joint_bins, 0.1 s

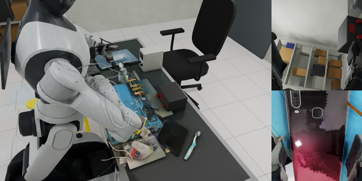R joints -34 -67 -12 -117 -44 39 64, 192 54 10, 17 33 -93, 88 -47 -1, 89. L joints 105 -15 -70 -109 107 31 50, 297 191 242, 34 -94 9, -17 -16 -97, 94. Camera 64 -855 909, 25 71 -66, 95 -33 0

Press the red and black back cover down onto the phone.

130 128 129 126 128 129 131 186 128 128 128 128 128 128 128 201
